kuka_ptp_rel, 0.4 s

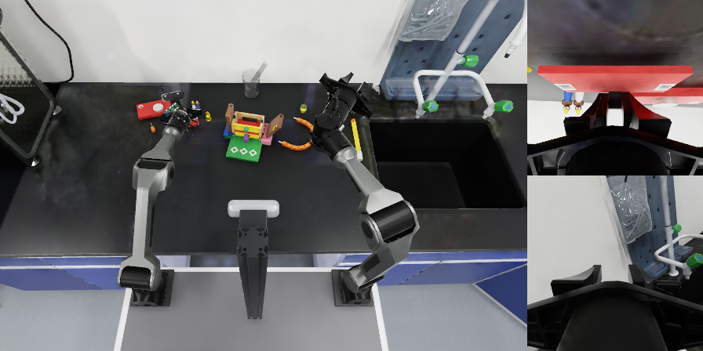R joints 24 92 -80 -85 53 -68, 461 -282 402, 86 -50 -13, -51 -80 -31, 34. L joints -5 151 -123 38 25 -50, 664 291 36, 73 19 -66, -26 97 0, 16. Camera -199 -12 1038, 50 -2 -87, -1 -100 2

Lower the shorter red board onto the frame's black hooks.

R: GRIP(35.2)
L: PTP_REL {A1 0.06, A2 0.24, A3 -0.45, A4 -0.42, A5 0.20, A6 0.49}
L: GRIP(0.0)
